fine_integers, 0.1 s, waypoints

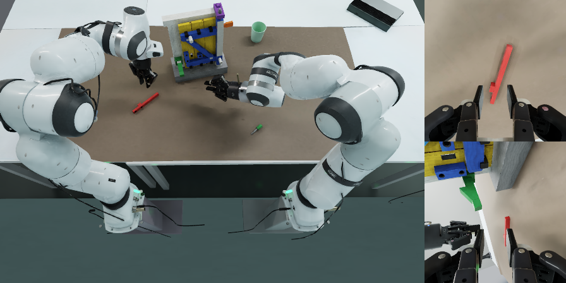R 451 18 112, 41 86 -30, -27 -20 -94, 28. L 467 305 109, -14 13 -98, -54 -84 -3, 34. Camera -226 3 1034, 40 0 -92, -1 -100 0
45078,1823,11208,-17951,5557,-1947,2837,46728,30522,10920,-29244,8560,2597,3399

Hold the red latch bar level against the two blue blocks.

43306,-302,11985,-18492,6125,-1027,2873,47243,29168,9298,-28425,10265,3422,3421
